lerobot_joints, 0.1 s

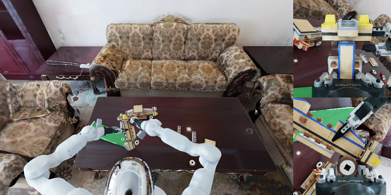R joints 9 61 -44 96 -34 -8 -43, 618 108 290, 60 58 -55, 19 56 81, 51. L joints -15 -28 64 -83 -98 23 32, 580 155 227, 39 -81 -44, -60 -58 55, 31. Camera -81 -59 1262, 70 4 -71, 3 -100 -3
{"right_j1.pos": 8.8, "right_j2.pos": 60.7, "right_j3.pos": -43.6, "right_j4.pos": 96.2, "right_j5.pos": -33.6, "right_j6.pos": -7.5, "right_j7.pos": -42.7, "right_grip.pos": 51, "left_j1.pos": -15.0, "left_j2.pos": -27.8, "left_j3.pos": 64.2, "left_j4.pos": -82.8, "left_j5.pos": -97.6, "left_j6.pos": 22.9, "left_j7.pos": 32.5, "left_grip.pos": 31}

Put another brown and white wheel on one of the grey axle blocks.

{"right_j1.pos": 8.5, "right_j2.pos": 61.0, "right_j3.pos": -43.8, "right_j4.pos": 95.7, "right_j5.pos": -33.7, "right_j6.pos": -7.3, "right_j7.pos": -42.3, "right_grip.pos": 11, "left_j1.pos": -15.2, "left_j2.pos": -28.1, "left_j3.pos": 64.1, "left_j4.pos": -82.7, "left_j5.pos": -97.4, "left_j6.pos": 23.3, "left_j7.pos": 33.7, "left_grip.pos": 0}
